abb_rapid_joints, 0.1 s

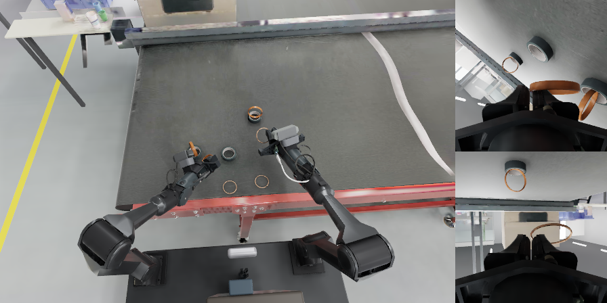R joints 11 70 -37 -33 -10 31, 370 -198 196, 91 25 -31, -26 96 2, 1. L joints -35 88 -38 -12 -19 -37, 334 27 108, 73 -51 -45, 13 75 -65, 3. Camera -96 -6 936, 48 -3 -87, -11 -99 -2
T_ROB_R: MoveAbsJ [11.0,69.9,-37.3,-32.7,-10.4,31.3], vmax, fine, tool0;
T_ROB_R: g_MoveTo 1.1;
T_ROB_L: MoveAbsJ [-34.9,87.7,-38.3,-12.1,-18.7,-36.8], vmax, fine, tool0;
T_ROB_L: g_MoveTo 3.4;

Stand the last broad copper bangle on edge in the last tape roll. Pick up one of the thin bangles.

T_ROB_R: MoveAbsJ [13.4,67.3,-30.4,-35.1,-16.9,33.8], vmax, fine, tool0;
T_ROB_R: g_MoveTo 0.0;
T_ROB_L: MoveAbsJ [-35.3,89.3,-40.6,-12.6,-18.9,-43.2], vmax, fine, tool0;
T_ROB_L: g_MoveTo 0.0;
